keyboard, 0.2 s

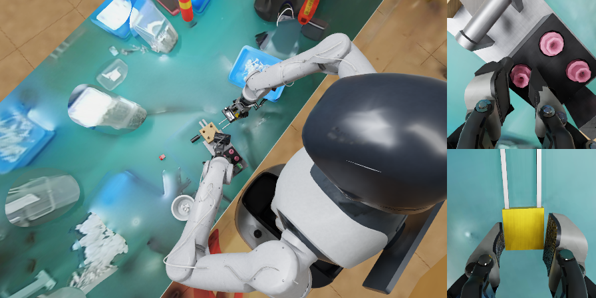R 68 1166 413, -35 91 -24, -58 0 81, 40. L 10 1103 191, 8 92 39, 99 -2 -17, 14. Camera 1179, 1 98 20, 100 -1 0

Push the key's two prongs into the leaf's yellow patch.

R> x13 L> x14
